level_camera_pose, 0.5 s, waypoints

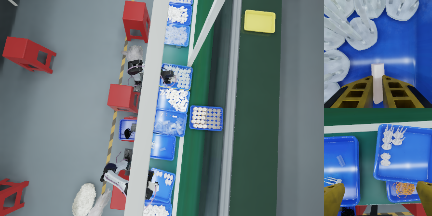R -77 1148 -437, 48 87 -6, -13 0 -99, 94. L 82 1420 437, 45 89 -6, -14 0 -99, 10. Camera 1453, 0 99 11, 100 0 0
R481787141548587494487500401094 L520855359545589494486500401010

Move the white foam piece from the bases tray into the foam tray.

L518842359539592493486499401008
